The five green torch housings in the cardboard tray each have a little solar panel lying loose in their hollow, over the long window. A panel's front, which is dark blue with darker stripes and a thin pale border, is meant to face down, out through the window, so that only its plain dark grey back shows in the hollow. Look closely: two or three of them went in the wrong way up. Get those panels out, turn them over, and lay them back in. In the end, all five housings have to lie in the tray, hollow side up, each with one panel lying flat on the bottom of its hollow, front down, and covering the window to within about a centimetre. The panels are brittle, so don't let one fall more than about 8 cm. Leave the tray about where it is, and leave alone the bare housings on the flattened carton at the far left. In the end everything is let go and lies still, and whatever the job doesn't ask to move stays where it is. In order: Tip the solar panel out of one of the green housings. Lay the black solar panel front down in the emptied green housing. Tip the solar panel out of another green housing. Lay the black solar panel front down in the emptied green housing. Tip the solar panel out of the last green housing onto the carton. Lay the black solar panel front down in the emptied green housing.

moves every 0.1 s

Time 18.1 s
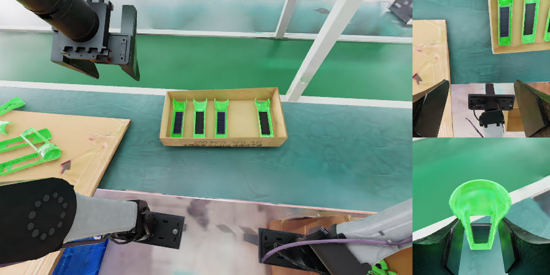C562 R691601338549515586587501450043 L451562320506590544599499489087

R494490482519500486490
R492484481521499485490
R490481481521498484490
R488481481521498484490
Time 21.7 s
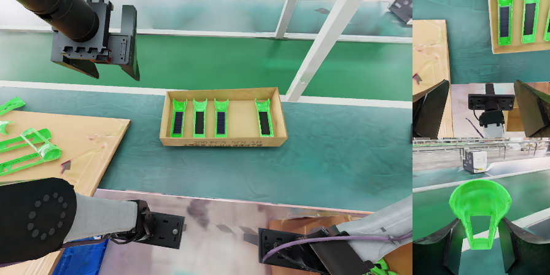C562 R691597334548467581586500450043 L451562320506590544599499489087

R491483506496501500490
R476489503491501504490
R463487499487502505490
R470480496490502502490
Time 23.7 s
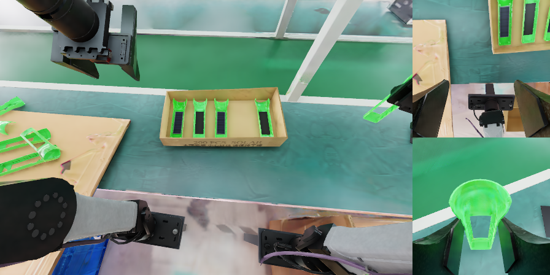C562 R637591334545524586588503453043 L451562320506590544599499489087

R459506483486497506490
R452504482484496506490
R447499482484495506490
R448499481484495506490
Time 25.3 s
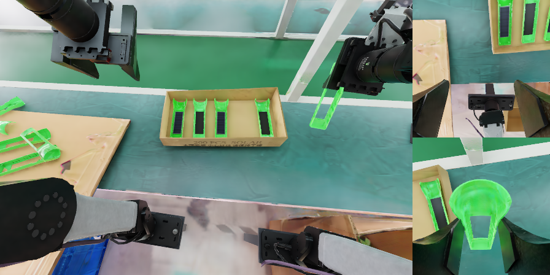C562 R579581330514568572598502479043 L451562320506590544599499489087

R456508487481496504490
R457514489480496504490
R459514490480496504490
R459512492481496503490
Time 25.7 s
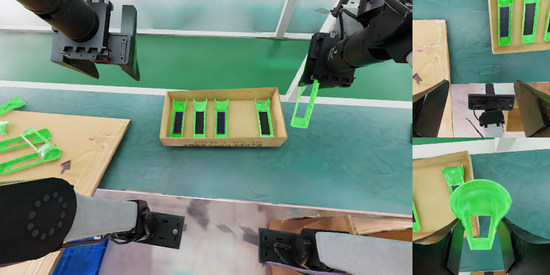C562 R563583333506578563599503486043 L451562320506590544599499489087

R460513493481495503490
R461515494481495502490
R463517495480495502490
R464519495479495501490
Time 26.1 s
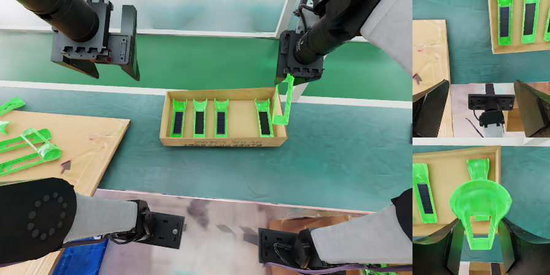C562 R549585338500585552600504494043 L451562320506590544599499489087

R464519496479495501490
R466519494480496500490
R468520493480495500490
R471520492480496499490
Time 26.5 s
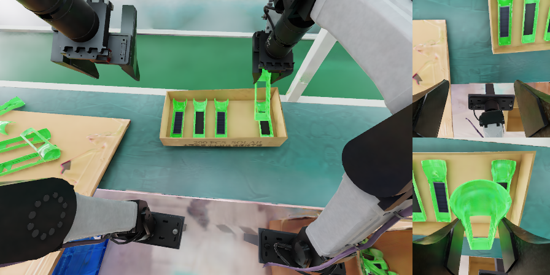C562 R538590343497591542600504499043 L451562320506590544599499489087

R477518491481496499490
R483519488482497499490
R489519484484498499490
R493518483485498499490
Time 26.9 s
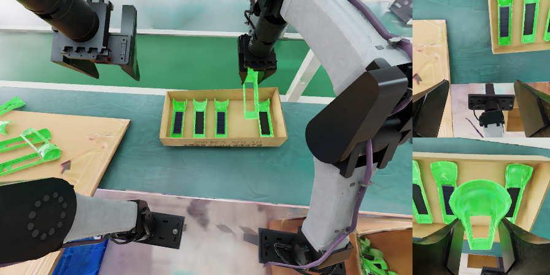C562 R530595348496594534600503502043 L451562320506590544599499489087

R494516484487498500490
R495512485488499500490
R497512484489499500490
R498512483489499500490
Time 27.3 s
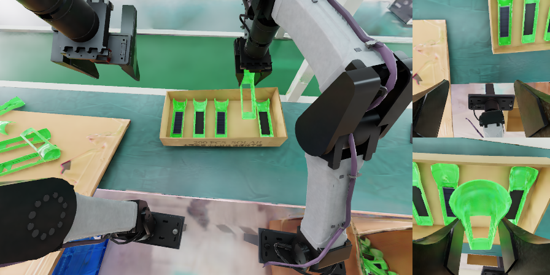C562 R528598349497595531600502503043 L451562320506590544599499489087

R499513482489499500490
R499514484489499500490
R499515485490499500490
R499511484490499500490
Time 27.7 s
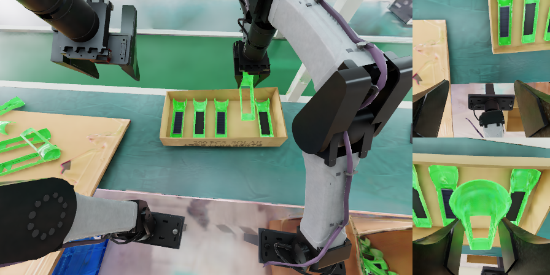C562 R528600349497596529600502503043 L451562320506590544599499489087

R499508483491499500490
R500507482491499500490
R500507483491499500490
R500507483491499500490
R500506483491499500490
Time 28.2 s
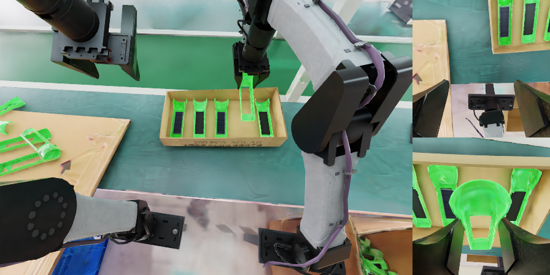C562 R528601349498596527600502503043 L451562320506590544599499489087

R500505484492499501490
R499503488494499501490
R499501492496499501490
R499501495
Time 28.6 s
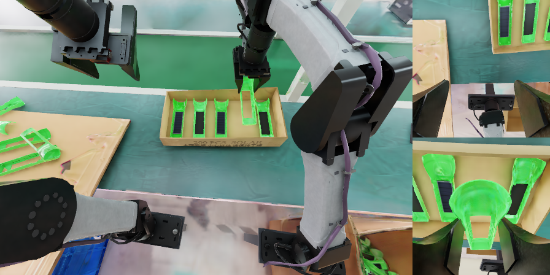C562 R528602345498598522600502503043 L451562320506590544599499489087

R499501498
hold
hold
hold
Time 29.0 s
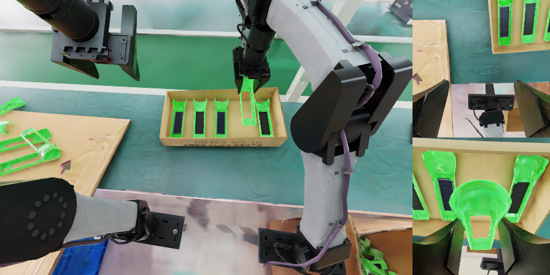C562 R528602345497598521600502503043 L451562320506590544599499489087

hold
R500510501498500499490
R500520501496500498490
R500529501493500498490
R500532500493500498490
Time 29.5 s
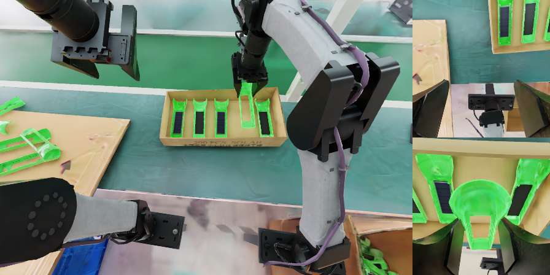C562 R528608345498599516600501503043 L451562320506590544599499489087

R500532500493500498490
R500528499494500498490
R501528499494500498490
R501529498493500498490
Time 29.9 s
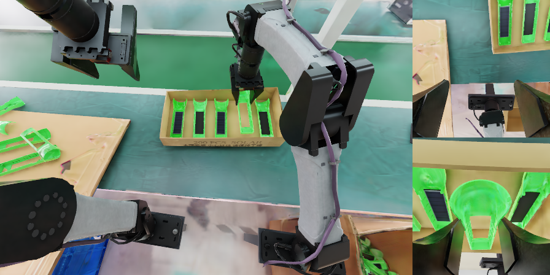C562 R528616344500600509600500503043 L451562320506590544599499489087

R501528498494500498490
R501524498495500498490
R501516499497500499490
R501513499497500499490
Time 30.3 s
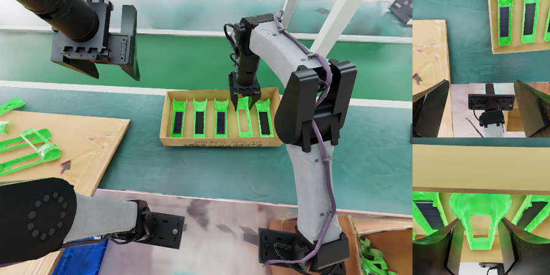C562 R529623343502600502600498503043 L451562320506590544599499489087

R501513499
R501513499497500499490
R501511499
R501511499
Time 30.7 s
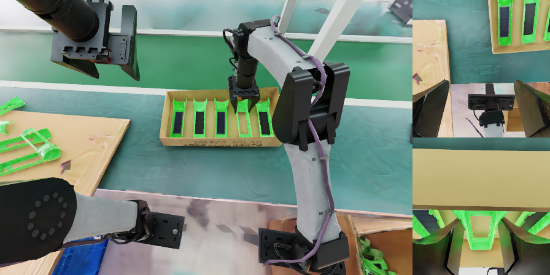C562 R529627343503600499600497503043 L451562320506590544599499489087

R501510499498500499490
R501510498
R501510498
R501507498
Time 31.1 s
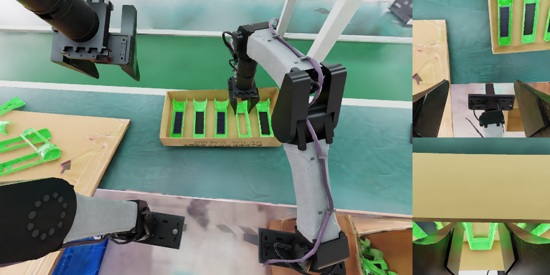C562 R529628343503600498600497503043 L451562320506590544599499489087

R501505499499500499514
R501504499499500499514
R501504499499500499513
R501504499
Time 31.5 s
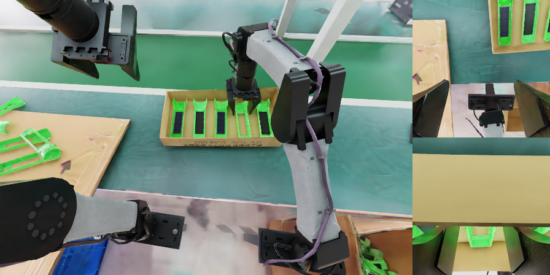C562 R529629343503600498600497503056 L451562320506590544599499489087

R501503499
R500502499
hold
hold
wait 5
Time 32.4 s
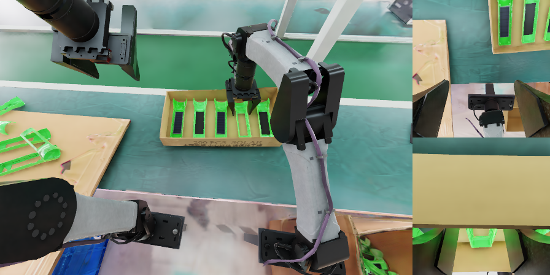C562 R528629343503600498600497504056 L451562320506590544599499489087

hold
hold
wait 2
R500490501503500501500
R500481502505500502500
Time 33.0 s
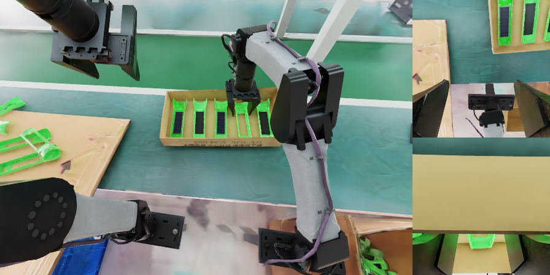C562 R529630342503600497600497504056 L451562320506590544599499489087

R499462505510500503500
R498440510516500504500
R501425513522500505500
R504417514526501506500
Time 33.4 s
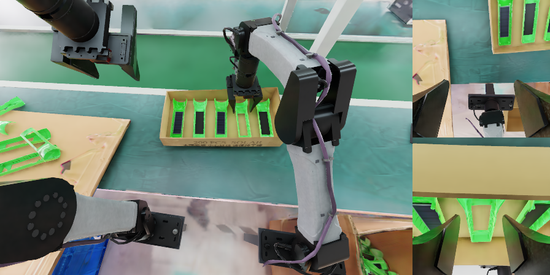C562 R528625343502600502600498503056 L451562320506590544599499489087

R516427509527503505508
R526442505526504503509
R539459500523506501506
R546468502523507500500
